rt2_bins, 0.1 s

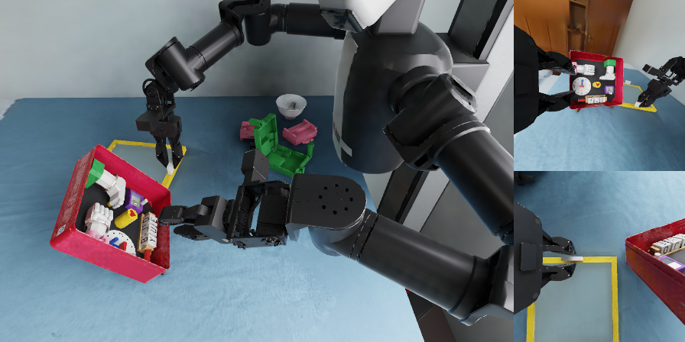R 581 -58 39, 3 18 -98, 99 -15 0, 19. L 485 311 209, 80 -32 -51, -56 -10 -82, 40. Camera 315 703 724, -1 -73 -68, -100 1 0

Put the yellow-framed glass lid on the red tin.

0 128 127 128 128 128 128 255 128 128 128 128 128 128 146
